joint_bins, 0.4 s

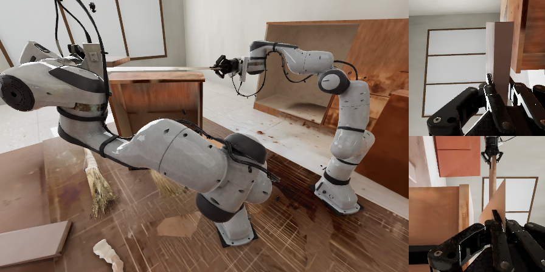R joints 15 19 23 -79 86 107 -10, 466 281 645, -35 94 2, 0 -3 100, 3. L joints -14 -62 61 -103 -25 122 -24, 216 799 722, 99 -12 0, 0 0 -100, 21. Camera -522 578 823, 83 -21 -51, -25 -97 0

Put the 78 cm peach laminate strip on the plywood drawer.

133 134 130 128 127 132 122 0 128 128 128 128 128 128 128 0
